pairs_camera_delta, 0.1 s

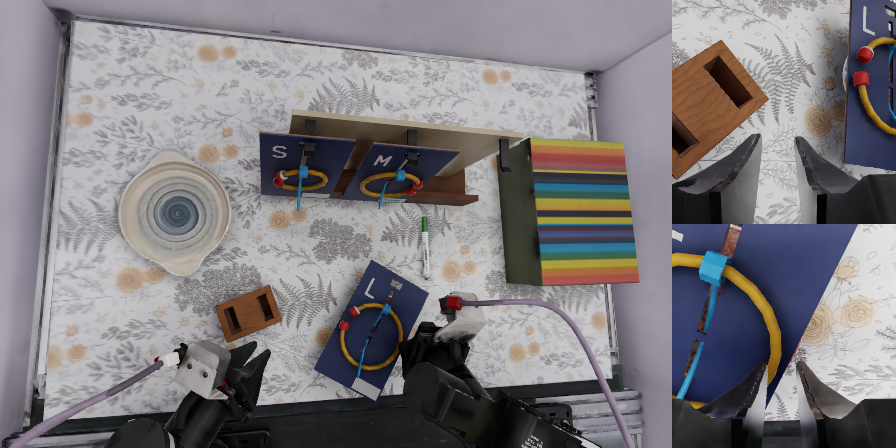R 127 206 622, -21 -35 91, 96 12 27, 18. L -117 189 540, 44 -65 62, 90 30 -33, 21. Camera 702, 19 -12 -97

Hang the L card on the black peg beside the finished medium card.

R: position x=+16 y=-7 z=-11 rotation rx=-2.4 ry=-14.3 rz=-0.9 grip=+1 | L: rotation rx=+0.1 ry=+0.0 rz=+0.1 grip=+1
